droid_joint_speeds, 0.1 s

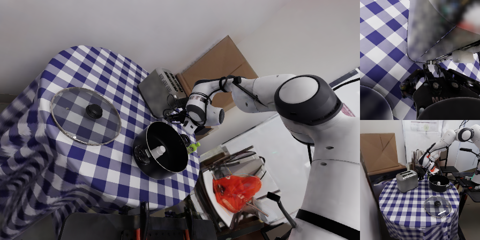R joints -6 51 1 -98 93 174 44, 701 -111 44, 54 9 -83, 55 -79 27, 27. Camera 69 424 512, 64 -62 -45, -14 -67 73

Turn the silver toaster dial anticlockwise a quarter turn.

[0.00, 0.00, 0.00, 0.00, 0.00, 0.00, 0.00, 1.00]
